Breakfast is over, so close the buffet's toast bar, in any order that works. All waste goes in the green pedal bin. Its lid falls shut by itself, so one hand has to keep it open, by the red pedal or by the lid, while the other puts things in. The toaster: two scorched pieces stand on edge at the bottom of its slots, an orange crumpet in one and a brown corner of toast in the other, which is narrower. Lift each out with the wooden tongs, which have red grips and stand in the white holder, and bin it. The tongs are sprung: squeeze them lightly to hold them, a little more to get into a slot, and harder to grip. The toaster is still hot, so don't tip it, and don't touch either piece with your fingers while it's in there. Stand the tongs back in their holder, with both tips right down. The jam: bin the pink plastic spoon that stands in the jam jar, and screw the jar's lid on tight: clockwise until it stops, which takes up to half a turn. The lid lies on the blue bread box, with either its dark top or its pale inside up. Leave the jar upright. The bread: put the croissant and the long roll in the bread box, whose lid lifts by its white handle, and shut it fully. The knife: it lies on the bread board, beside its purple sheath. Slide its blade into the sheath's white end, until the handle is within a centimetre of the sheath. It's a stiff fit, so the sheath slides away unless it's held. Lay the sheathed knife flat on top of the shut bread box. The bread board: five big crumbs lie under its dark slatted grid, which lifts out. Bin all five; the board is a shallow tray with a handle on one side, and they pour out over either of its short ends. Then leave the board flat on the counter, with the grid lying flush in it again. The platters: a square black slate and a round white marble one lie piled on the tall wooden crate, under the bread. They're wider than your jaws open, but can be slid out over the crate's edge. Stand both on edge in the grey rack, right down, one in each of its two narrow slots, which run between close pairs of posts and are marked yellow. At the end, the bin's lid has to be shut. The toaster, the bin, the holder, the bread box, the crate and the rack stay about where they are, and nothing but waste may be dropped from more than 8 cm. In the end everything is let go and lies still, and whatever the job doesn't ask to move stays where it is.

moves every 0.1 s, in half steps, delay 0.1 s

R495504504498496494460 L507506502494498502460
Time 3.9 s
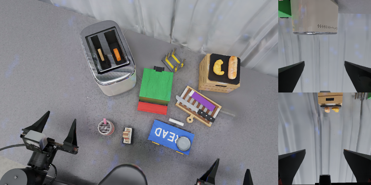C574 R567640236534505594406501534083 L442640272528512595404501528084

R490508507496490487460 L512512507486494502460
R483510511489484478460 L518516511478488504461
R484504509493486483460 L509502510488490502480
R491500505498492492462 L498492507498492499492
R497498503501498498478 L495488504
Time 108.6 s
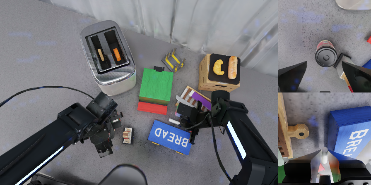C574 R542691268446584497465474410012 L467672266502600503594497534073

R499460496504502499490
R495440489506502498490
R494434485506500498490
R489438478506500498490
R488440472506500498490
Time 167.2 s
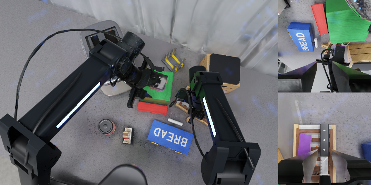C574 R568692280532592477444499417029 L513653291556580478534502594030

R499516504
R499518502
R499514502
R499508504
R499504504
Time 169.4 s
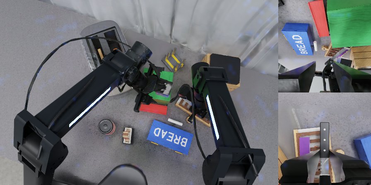C574 R566683278528592473432499426020 L518662289556579477534503594035

R479476473498546501490 L504506505
R477484473496546501490 L499502504
R479484477496546501490 L499502504
R477482480498546501490 L499502504
R477486480496546501490 L499502504
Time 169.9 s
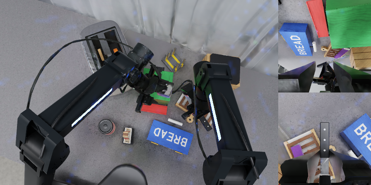C574 R561679273516593466412498453020 L519663289556579477534503594035

R476486482496546501490 L499502504
R477486486496546501490 L499502504
R477490486496546501490
R475490487496546501490
R476490488496546501490
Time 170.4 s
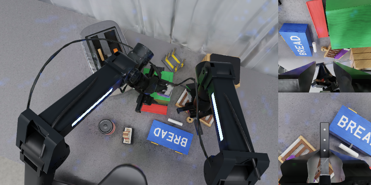C574 R555677271502592462401496485020 L519664289556580477534503594035

R476488490496546501490
R477486492498546501490
R477486494498546499490
R479486498498546499490
R479488500498546499490
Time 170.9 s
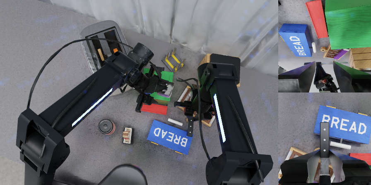C574 R550676270488592462402495519020 L519664289556580478534503594035

R481488499498546499490
R482488501499546498490
R482488503499546498490
R483488507499546498490
R483490507498546499490
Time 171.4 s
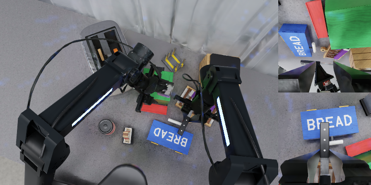C574 R545676270477592467414496551020 L519664289556580478534503594035

R485490506498546499490
R485490506498546499490
R486488508499546498490
R484488511499546498490
R485490513499546496490
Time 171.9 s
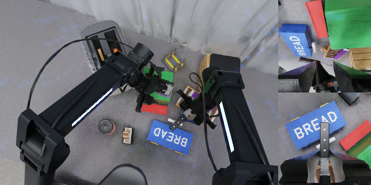C574 R541675272467591476436497577020 L519664289556580478534503594035

R487490512497546497490
R488490514498546499490
R486488515498544499490
R486490517498544499490
R486490517498546499490
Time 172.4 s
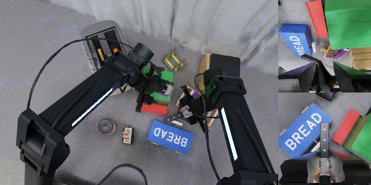C574 R538674275462592487466499594020 L519664289556580478534503594035

R487490519499546498490
R487488520499546498490
R488488522499546498490
R490490522498544499490
R492490521498540499490
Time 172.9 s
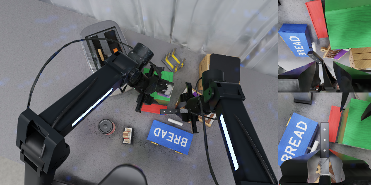C574 R535673279461592500499500600020 L519664289556580478534503594035

R494492516498530499490
R494492514499528498490
R496492514499528498490
R496490516499528498490
R498492513499524496490
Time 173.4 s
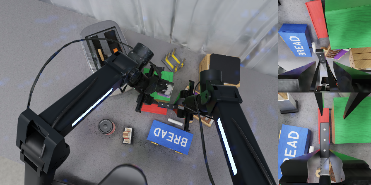C574 R533673283461592508522501598020 L519664289556580478534503594035

R497492511499522496490
R500494506499514498490
R501494504499508498490
R502494501
R504494501
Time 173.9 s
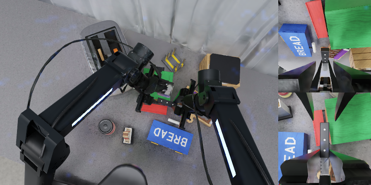C574 R533672285463592511532501595020 L519664289556580478534503594035

R504494501
R504494501
R502494501
R502494501
R502496499
R502496499
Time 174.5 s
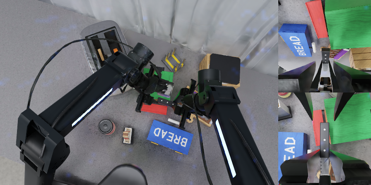C574 R533672285463592512533501594020 L519664289556580478534503594035

R502496499
R502496499
R502496499
R502496499 L507514496498502501500
R502496499 L515524494496502499500
L513522494
L514516492
L514512492
L514516492
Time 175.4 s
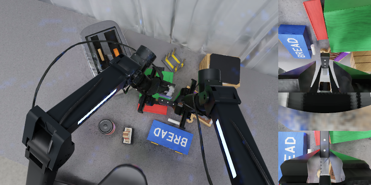C574 R533672285464593511533501594020 L521668289556580477534503594035

L510514491
L510512491
L510512491
L510514493
L508514493
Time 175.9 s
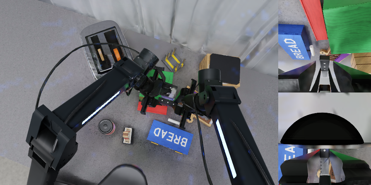C574 R533672285464593512533501594020 L523671288556580477534503594035

L505510494
L503504495
L500504494496500501465
L500504494496500501465
L500502494496500501479
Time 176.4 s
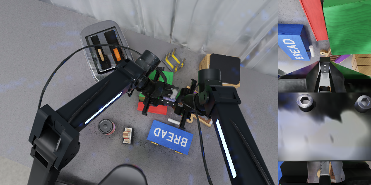C574 R533672285464593511533501594020 L524672288556579477534504594021

L501502496498500501482
L498502494498500501482
L498502494496500501482
L498502494
L498502494
L499502496
L501502496
L501502496
L499502496
L498502494
L499502496
L498502494
L498502494
L499502496
L498502494
L498502494
R500500500500500500521 L498502494
R500500500500500500521 L498502494
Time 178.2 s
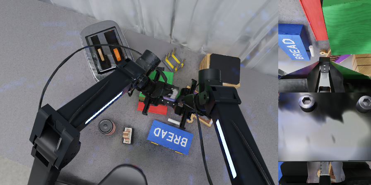C574 R533672285464593511534501594021 L524672288556579476534504594020

R499500498500500500517 L498502494
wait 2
R499504498
R499504496
R508484493 L487498498504498505490
R517464493 L474496497510496512490
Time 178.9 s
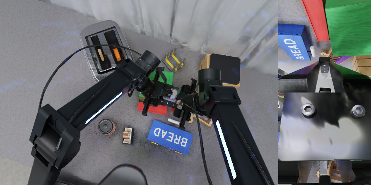C574 R533671285464593512533501594039 L523673287555580475534506594020

R525442493 L460486506518492520490
R529434491499502502500 L453476510524490524490
R520458490 L467482510518492518490
R524444491497504505500 L490462509501500498490
R531422493497506505500 L505442511490508480490
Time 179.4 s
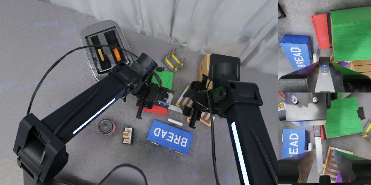C574 R538658285464592514534500594039 L516670287545588486529500596020

R543416496500508506500 L510444512489508476490
R544432493498508507500 L507466504491508484490
R541446492496506507500 L506480498493506490490
R551482497497508509500 L506486498498504492490
R564514498497510509500 L504490499500504494490
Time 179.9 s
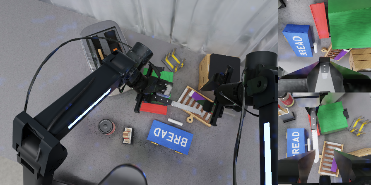C574 R549641286461590519540498592039 L517662289554581478533504594020

R565528501498512509500 L502494501
R556542504500512506500 L503494503
R546554507502510506500 L502494501
R544564508501510504500 L502494501
R542566506501512504500 L502494501
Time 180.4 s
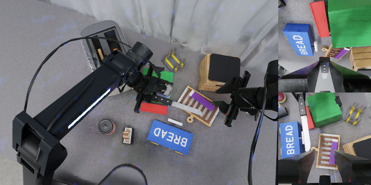C574 R562649286459588522549501587039 L517661289555581478534503594020

R535570506501512504500 L502494501
R533570507501510502500 L502494501
R529574506501510502500 L502494501
R526576505501510502500 L501496502
R524574503501510504500 L501496504
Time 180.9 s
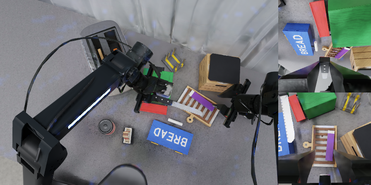C574 R570664287460588526555500584039 L517661288555580477534503594020

R522568504501510504500 L501496504
R520558503501508502500
R515550502501506502500
R513542500499506502500
R508536500499506502500
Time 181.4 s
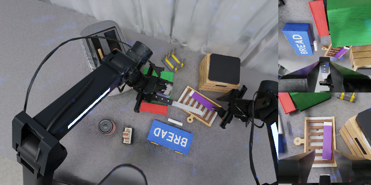C574 R574678287461587529559500581039 L518661289555580478534503594020

R506524498
R504520499
R506522498
R505524496
R505524496499504502500
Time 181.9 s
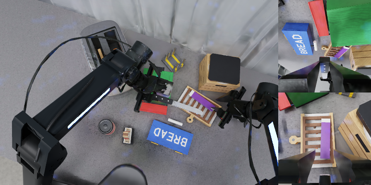C574 R575682287461587530560499580039 L518660289556580478534502594020

R505522496
R503522497
R503518497
R501512496
R501508496
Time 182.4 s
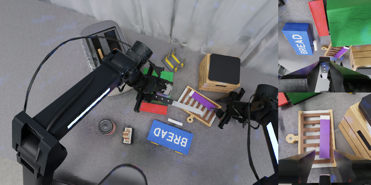C574 R576685287462587531561499579039 L518660289556580478534502594020

R499506496
R499506496
R499506496
R499506496
R499506496
R501506498
R501506498
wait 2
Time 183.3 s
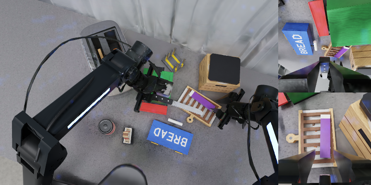C574 R576686287461587530561500579039 L518660289556580478534502594020

hold
R498514501
R499526502499502502500
R499522502
R498518501
R501516502
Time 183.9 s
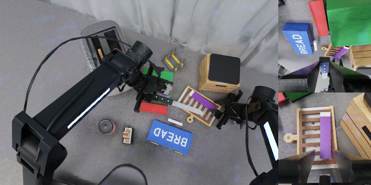C574 R576689287461587530562501578039 L518660289556580478534502594020

R500518500
R498514501
R500512500
R500514500
R500516500
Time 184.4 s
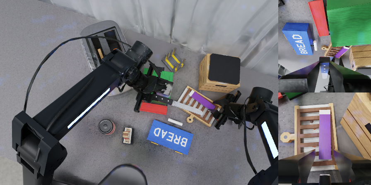C574 R576693287461587530562501578039 L518660289556580478534502594020

R498512501
R498506501
hold
R500502500500500500460
R498502501500500500460
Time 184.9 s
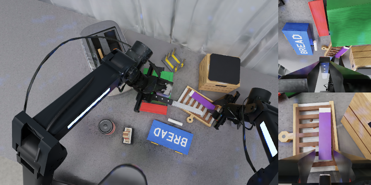C574 R576694287461587530562501578033 L518660289556580478534502594020

R498502501500500500474
R499502498500500500474
R499502498500500500474
hold
hold
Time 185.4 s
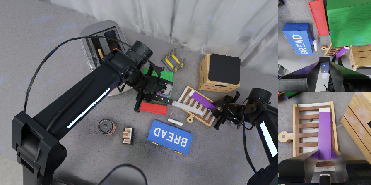C574 R576694287460586531563501578027 L518660289556580478534502594020

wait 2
R498482501
R498462501
R500438487500494500490
R504422480502490499490
R506436479502490499490
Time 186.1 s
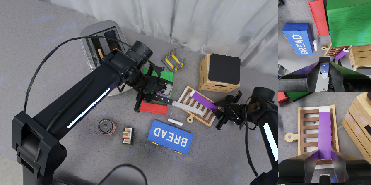C574 R576688285460587529561502579027 L518660289556580478534502594020

R510448464501484502490
R513454446501478502490
R513454446503476503490
R517454445504474501490
R516458447503472503490
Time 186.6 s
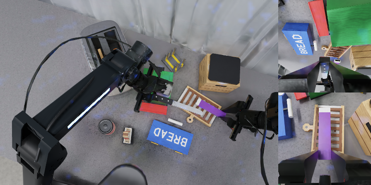C574 R579678275457587523550502586027 L518660289556580478534502594020

R516462456502476501490
R511468467502482501490 L498516501
R506474477502486501490 L496530501
R508478483502490499490 L496536501
R507482488502492499490 L499526502
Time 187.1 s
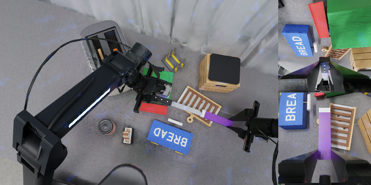C574 R582672267452586517538503593027 L517664289555580477534503594020

R504484493 L501518502
R503488497 L502518501
R502490499 L502520499
R502490501 L502520499
R502490501 L504518499
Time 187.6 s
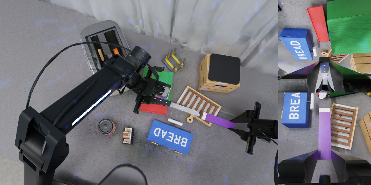C574 R583671265452586516535503594027 L517668289555580478534503594020

R502490501 L504516499
R502490499 L503512497
R502492499 L501506498
R502492499 L501504498
R502490499
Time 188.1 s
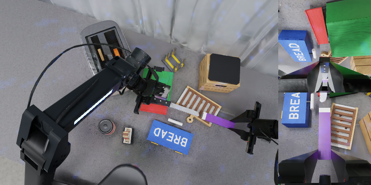C574 R583671265452586516535502594027 L517670289556580478534502594020

R502492499
R502492499
R502492499
R502492499
R502490501
R500492500
R500494500
hold
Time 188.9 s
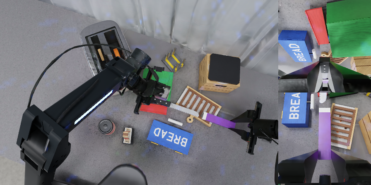C574 R583670265452586516535502594027 L517670289556580478534502594020

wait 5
L509498502
L518496503504502499490
L514496504
L506498505
L507500502
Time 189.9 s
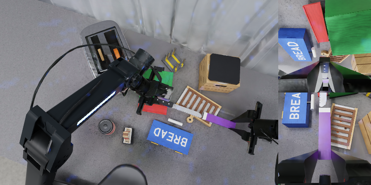C574 R583670265452586516535502594027 L520670288556580478535501593020

L513500500
L518498499
L520498496
L527498494
L536498489
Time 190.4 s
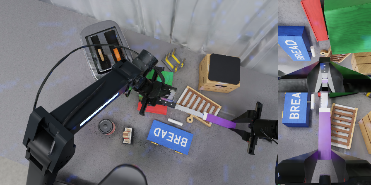C574 R583670265452586516535502594027 L523670288556580478535501594020

L548500486
L554498484
R497500503 L559496480
L557496481
L555498482
